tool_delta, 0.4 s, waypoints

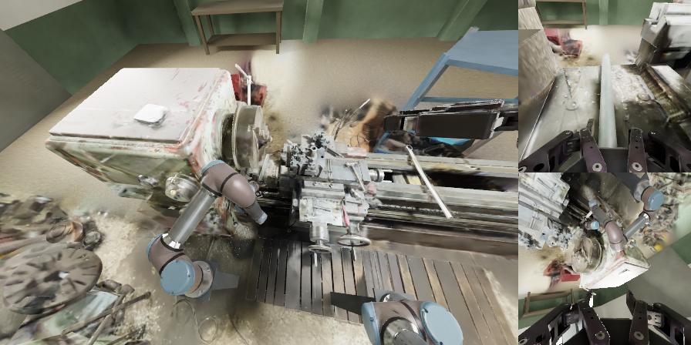R 210 194 220, -63 50 60, -78 -32 -54, 60. L -77 1134 680, 20 71 68, 96 -1 -27, 51. Camera 1162, -6 83 55, 100 7 0

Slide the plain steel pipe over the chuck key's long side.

R500500500500500500501 L511500518500500500501
